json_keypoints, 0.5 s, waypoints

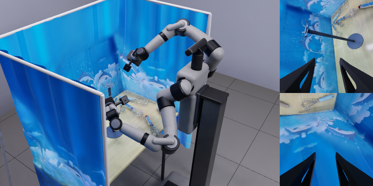R 475 -109 435, 35 -56 -75, 93 11 35, 44. L 356 303 374, 60 -65 -46, -57 5 -82, 55. Camera -577 1290 1378, 49 -67 -56, -81 -59 0
{"right": {"points": [433.4, -41.3, 524.9, 445.6, -112.4, 423.9, 504.9, -105.4, 446.2]}, "left": {"points": [284.1, 381.1, 429.3, 335.2, 305.1, 343.4, 377.7, 301.1, 404.4]}}

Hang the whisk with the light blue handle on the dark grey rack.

{"right": {"points": [466.6, -41.5, 480.7, 482.6, -104.6, 375.1, 540.0, -102.3, 401.2]}, "left": {"points": [291.1, 379.9, 397.5, 341.9, 294.7, 320.3, 386.8, 300.5, 379.7]}}
